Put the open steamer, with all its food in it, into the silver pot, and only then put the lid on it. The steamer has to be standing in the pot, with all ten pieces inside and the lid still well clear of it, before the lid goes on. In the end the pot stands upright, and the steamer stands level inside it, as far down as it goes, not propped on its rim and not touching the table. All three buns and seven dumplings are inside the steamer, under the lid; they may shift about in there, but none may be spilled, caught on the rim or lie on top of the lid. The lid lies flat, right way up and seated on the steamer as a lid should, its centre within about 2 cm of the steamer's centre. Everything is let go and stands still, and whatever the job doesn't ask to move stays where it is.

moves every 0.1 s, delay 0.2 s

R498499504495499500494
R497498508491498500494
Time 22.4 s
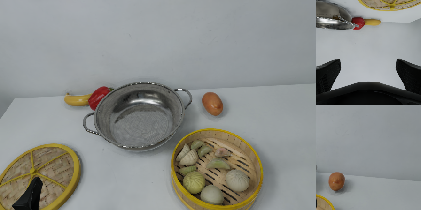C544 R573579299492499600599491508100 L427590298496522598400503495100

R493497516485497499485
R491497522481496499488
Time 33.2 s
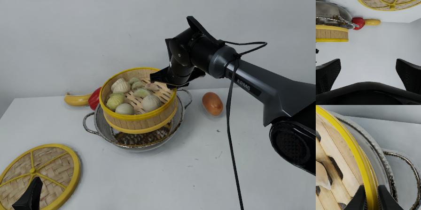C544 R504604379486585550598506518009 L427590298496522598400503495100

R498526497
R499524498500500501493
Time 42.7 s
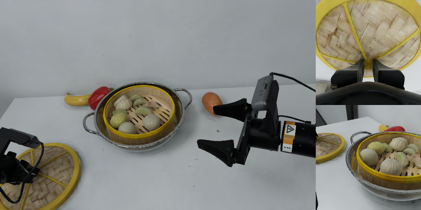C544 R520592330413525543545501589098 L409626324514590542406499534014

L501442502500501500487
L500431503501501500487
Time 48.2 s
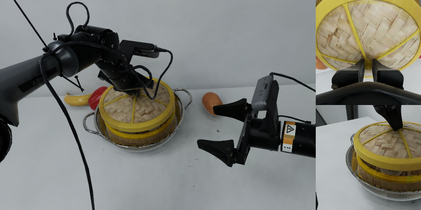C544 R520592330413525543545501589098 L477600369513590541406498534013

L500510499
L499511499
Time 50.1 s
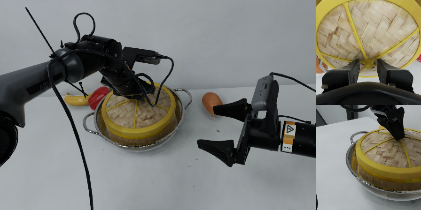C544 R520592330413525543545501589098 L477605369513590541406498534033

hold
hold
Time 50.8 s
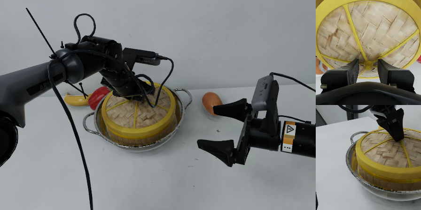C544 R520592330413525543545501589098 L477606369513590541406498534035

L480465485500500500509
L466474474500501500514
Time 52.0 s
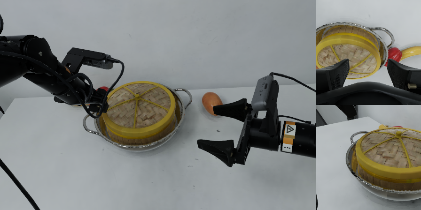C544 R520592330413525543545501589098 L453593350513590542406497535069

hold
hold
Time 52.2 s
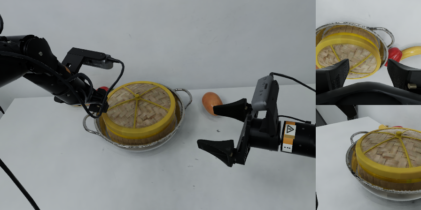C544 R520592330413525543545501589098 L453593350513590542406497535069

hold
hold
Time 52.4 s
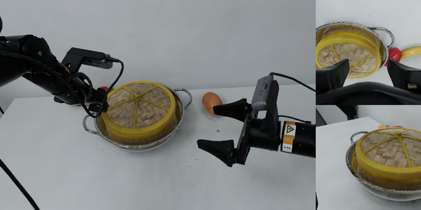C544 R520592330413525543545501589098 L453593350513590542406498535069

hold
hold
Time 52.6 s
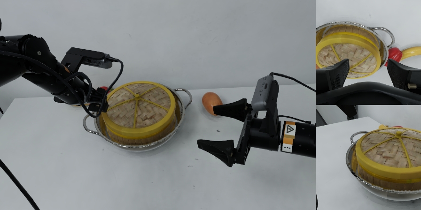C544 R520592330413525543545501589098 L452593350514590542406498535069

hold
hold
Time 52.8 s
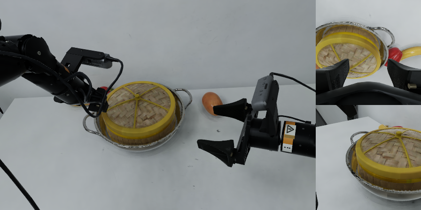C544 R520592330413525543545501589098 L452593350514590542406498535069

hold
hold
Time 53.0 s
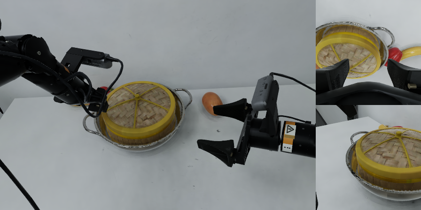C544 R520592330413525543545501589098 L452593350514590542406498535069

done
